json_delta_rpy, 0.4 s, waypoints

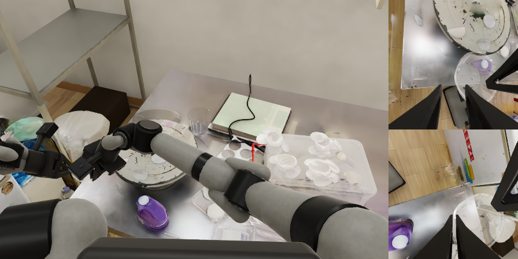R 415 311 220, -16 51 -85, 53 77 35, 4. L 432 388 231, 42 -46 -78, -32 -88 35, 32. Camera -92 -7 906, 71 5 -70, 4 -100 -3

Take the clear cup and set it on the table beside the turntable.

{"right": {"position": {"x": -0.9, "y": 0.8, "z": 1.8}, "rotation": {"roll": 0.6, "pitch": 0.0, "yaw": 0.4}, "grip": 0.00}, "left": {"position": {"x": 7.0, "y": -12.0, "z": -11.0}, "rotation": {"roll": -0.3, "pitch": 0.0, "yaw": -0.8}, "grip": 0.35}}
